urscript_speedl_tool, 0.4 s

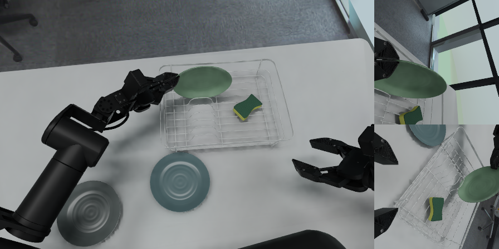R 303 629 206, -49 71 51, 72 1 69, 71. L -37 636 436, 70 33 64, 58 27 -77, 3. Camera 819, 0 91 41, 100 0 0

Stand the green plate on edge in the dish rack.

speedl(in_tool([0.000, 0.000, 0.000, 0.00, 0.00, 0.00]), a=5) # right
rq_move(85) # right
speedl(in_tool([-0.022, 0.010, 0.004, 0.00, 0.00, 0.00]), a=5) # left
rq_move(255) # left
